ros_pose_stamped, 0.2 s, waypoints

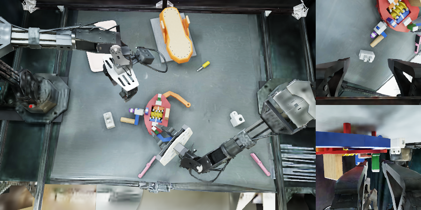R -123 26 63, 57 66 -49, -76 65 -1, 22. L -13 146 159, -25 2 -97, -79 -58 19, 69. Camera -284 22 937, 28 0 -96, 2 -100 1
right_pose: {position: {x: -0.1230, y: 0.0265, z: 0.0632}, orientation: {x: -0.361, y: 0.785, z: 0.206, w: 0.460}}
right_gripper: {position: 0.0219}
left_pose: {position: {x: -0.0130, y: 0.1458, z: 0.1586}, orientation: {x: 0.882, y: -0.455, z: -0.116, w: 0.048}}
left_gripper: {position: 0.0690}

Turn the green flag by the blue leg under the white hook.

right_pose: {position: {x: -0.1368, y: 0.0101, z: 0.0786}, orientation: {x: -0.362, y: 0.782, z: 0.209, w: 0.462}}
right_gripper: {position: 0.0235}
left_pose: {position: {x: -0.0149, y: 0.1156, z: 0.1558}, orientation: {x: 0.908, y: -0.381, z: -0.169, w: 0.043}}
left_gripper: {position: 0.0694}
